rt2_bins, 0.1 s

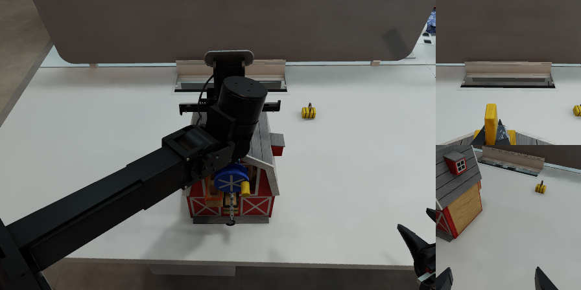R 240 -302 214, 84 44 -31, 46 -89 0, 60. L 480 1 296, 97 0 -25, 0 -100 -1, 6. Camera -1 -1 701, 64 4 -77, 2 -100 -3

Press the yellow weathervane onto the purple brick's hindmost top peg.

0 128 128 128 128 128 128 81 129 128 139 121 121 129 255
